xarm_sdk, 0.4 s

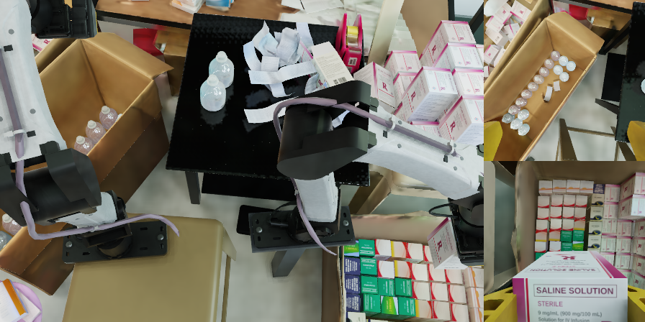R -69 -465 128, -7 -37 -93, -99 10 4, 61. L 279 231 320, 48 1 -88, 0 -100 -1, 94. Camera -248 -9 895, 42 -7 -91, -9 -100 4
right.set_servo_cartesian([-68.6, -464.5, 127.9, 177.7, -22.2, -94.9])
right.set_gripper_position(549)
left.set_servo_cartesian([279.5, 231.4, 320.5, -179.5, -28.9, -0.1])
left.set_gripper_position(850)

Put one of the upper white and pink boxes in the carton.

right.set_servo_cartesian([-76.4, -482.7, 69.7, 179.2, -21.5, -96.8])
right.set_gripper_position(491)
left.set_servo_cartesian([279.5, 231.4, 320.6, -179.5, -28.9, -0.1])
